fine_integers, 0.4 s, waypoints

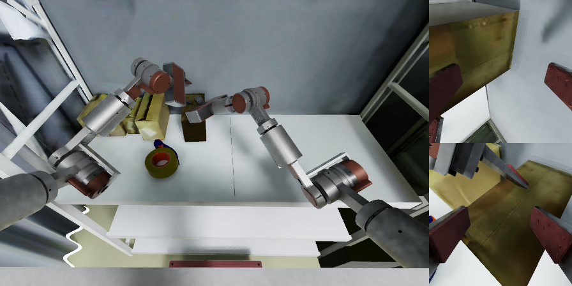R 695 94 157, 59 56 -58, 68 -73 -2, 63. L 791 121 183, 62 -36 -70, 76 6 65, 84. Base. Head 0 48. Camera 63 3 660, 67 0 -75, 0 -100 0
69516,9385,15662,-23434,-9088,-12045,6321,79145,12143,18339,17339,16018,3026,8383,0,0,0,1,8366

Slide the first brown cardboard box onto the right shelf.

69237,5332,17743,-24284,-10586,-11706,8400,76171,16348,19291,17389,17161,4307,8400,0,0,-1,2,8363
